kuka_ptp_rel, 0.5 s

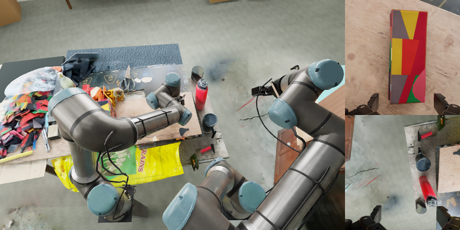R joints 44 -127 111 -94 -71 -41, 371 -366 424, 46 0 -89, 1 100 1, 87. L joints 46 -69 107 -127 -90 108, 497 14 71, -1 0 -100, 48 -88 0, 87. Camera -83 24 1046, 50 -1 -86, -2 -100 0

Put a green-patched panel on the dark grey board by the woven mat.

R: GRIP(87.6)
L: PTP_REL {A1 0.09, A2 1.08, A3 0.27, A4 -1.34, A5 0.00, A6 0.09}
L: GRIP(87.1)
